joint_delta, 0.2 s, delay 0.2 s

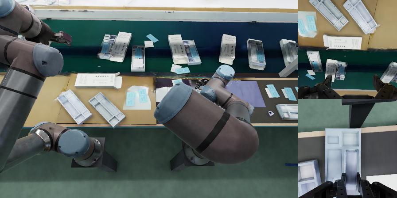R joints 48 -110 149 -129 -90 -36, 281 -377 59, 1 0 -100, 9 100 0, 26. L joints 73 -127 111 -103 -81 -16, 375 367 436, 50 0 -86, -2 100 -1, 88. Camera -175 -5 930, 49 -3 -87, -1 -100 2

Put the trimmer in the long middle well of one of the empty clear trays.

R505517508476500502474
